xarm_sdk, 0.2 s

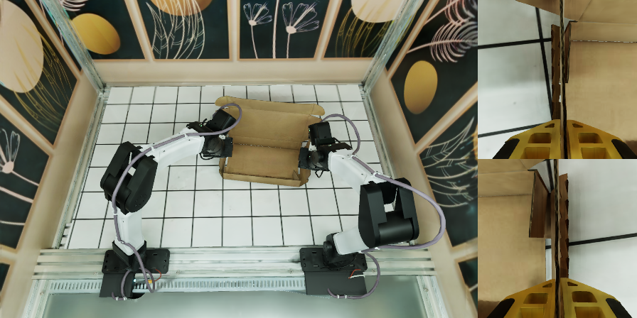R 319 -257 71, 42 3 -91, -14 -99 -9, 1. L 364 41 77, 37 -17 -91, -14 -98 12, 1. Camera -167 -8 963, 49 -1 -87, -1 -100 0
right.set_servo_cartesian([319.5, -257.5, 70.6, -174.2, -24.0, -10.2])
right.set_gripper_position(6)
left.set_servo_cartesian([363.7, 41.5, 77.4, 172.2, -22.8, -4.8])
left.set_gripper_position(7)

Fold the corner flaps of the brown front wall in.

right.set_servo_cartesian([320.2, -252.9, 75.6, -178.5, -23.2, -9.1])
right.set_gripper_position(0)
left.set_servo_cartesian([362.7, 40.6, 77.3, 179.0, -22.7, -7.5])
left.set_gripper_position(0)
